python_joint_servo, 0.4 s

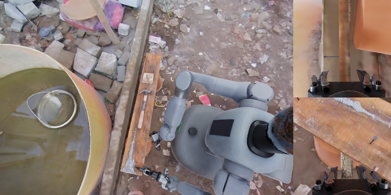R joints -166 -91 91 87 123 -23 47, 360 188 187, 24 26 -94, 74 -67 0, 42. L joints 89 -68 -34 -70 67 -8 -46, 374 421 201, 100 5 0, 0 0 -100, 63. Camera 400 183 1422, 11 -23 -97, -90 -43 0
right.servo_j([-2.899, -1.593, 1.587, 1.515, 2.144, -0.400, 0.818])
right.gripper.move(0.042)
left.servo_j([1.559, -1.184, -0.601, -1.229, 1.177, -0.131, -0.804])
left.gripper.move(0.063)

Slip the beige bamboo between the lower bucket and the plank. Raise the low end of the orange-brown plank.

right.servo_j([-2.842, -1.558, 1.587, 1.618, 2.201, -0.374, 0.858])
left.servo_j([1.640, -1.190, -0.606, -1.250, 1.181, -0.129, -0.853])
left.gripper.move(0.064)
